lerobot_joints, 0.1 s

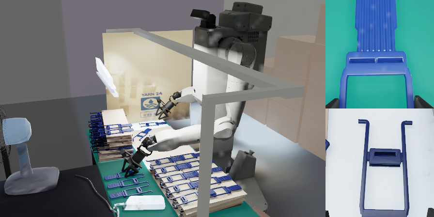R joints 45 0 -36 112 -3 -21 32, 229 -493 73, 74 -5 -67, -5 -100 1, 75. L joints 4 0 -11 -78 10 38 -13, 636 132 19, 68 0 -73, 1 -100 0, 57. Camera 950 1645 960, -31 -89 -34, -94 33 0
{"right_j1.pos": 44.6, "right_j2.pos": -0.4, "right_j3.pos": -36.2, "right_j4.pos": 111.6, "right_j5.pos": -3.4, "right_j6.pos": -20.6, "right_j7.pos": 32.1, "right_grip.pos": 83, "left_j1.pos": 4.3, "left_j2.pos": 0.0, "left_j3.pos": -10.8, "left_j4.pos": -77.9, "left_j5.pos": 10.5, "left_j6.pos": 38.4, "left_j7.pos": -13.4, "left_grip.pos": 63}

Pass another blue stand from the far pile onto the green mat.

{"right_j1.pos": 41.2, "right_j2.pos": -0.6, "right_j3.pos": -35.6, "right_j4.pos": 107.5, "right_j5.pos": -3.3, "right_j6.pos": -17.4, "right_j7.pos": 31.1, "right_grip.pos": 79, "left_j1.pos": 4.3, "left_j2.pos": 0.0, "left_j3.pos": -10.8, "left_j4.pos": -77.9, "left_j5.pos": 10.5, "left_j6.pos": 38.4, "left_j7.pos": -13.4, "left_grip.pos": 77}
